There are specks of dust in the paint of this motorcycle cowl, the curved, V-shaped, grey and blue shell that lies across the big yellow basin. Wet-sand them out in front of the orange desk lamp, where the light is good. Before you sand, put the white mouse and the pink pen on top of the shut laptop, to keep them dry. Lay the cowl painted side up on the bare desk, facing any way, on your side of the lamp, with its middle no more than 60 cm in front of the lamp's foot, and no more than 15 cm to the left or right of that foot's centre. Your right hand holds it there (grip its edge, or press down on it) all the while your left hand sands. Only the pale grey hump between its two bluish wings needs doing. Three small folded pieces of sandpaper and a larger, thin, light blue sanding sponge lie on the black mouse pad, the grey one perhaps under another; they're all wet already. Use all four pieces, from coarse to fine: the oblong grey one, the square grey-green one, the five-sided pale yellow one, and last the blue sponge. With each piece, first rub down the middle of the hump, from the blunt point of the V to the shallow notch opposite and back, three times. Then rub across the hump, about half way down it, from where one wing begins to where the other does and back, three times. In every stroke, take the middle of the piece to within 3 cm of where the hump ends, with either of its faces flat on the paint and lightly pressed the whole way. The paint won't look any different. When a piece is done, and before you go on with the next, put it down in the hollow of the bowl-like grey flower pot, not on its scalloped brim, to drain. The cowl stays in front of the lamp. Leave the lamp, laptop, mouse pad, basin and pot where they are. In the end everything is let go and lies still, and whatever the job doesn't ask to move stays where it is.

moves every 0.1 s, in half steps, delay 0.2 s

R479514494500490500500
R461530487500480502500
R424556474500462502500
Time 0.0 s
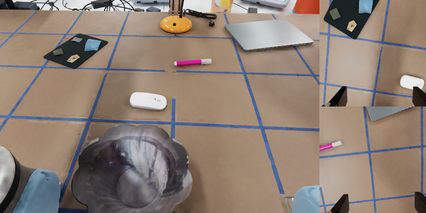C547 R580540390504600493599495488088 L451541391497600497600503508088

R393576463502446504500
R366594455502432504500
R349608448502424504500
R339616445502418504500
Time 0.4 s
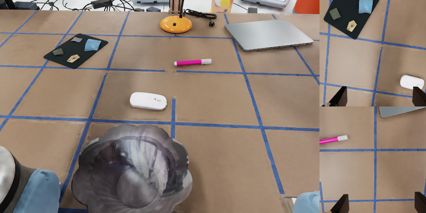C547 R573546387504600493600496501088 L451541391497600497600503508088

R335620442502416504500
R330622440502414506500
R330624440501414506500
R330624440501414506500
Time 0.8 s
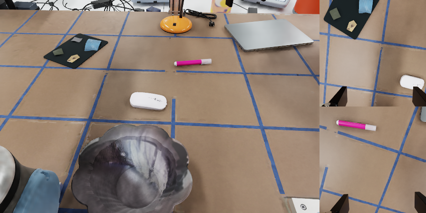C547 R554560381504600496594497533088 L451541391497600497600503508088

R330624440501414506500
R330626440500414504500
R328626440502414504500
R330626440502414504500
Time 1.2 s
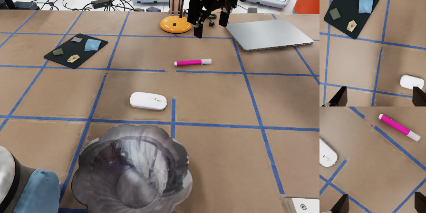C547 R534575374503600497576499564088 L451541391497600497600503508088

R330624440502414504500
R343616443500420504500
R355606448500426504500
R380588456500440504500
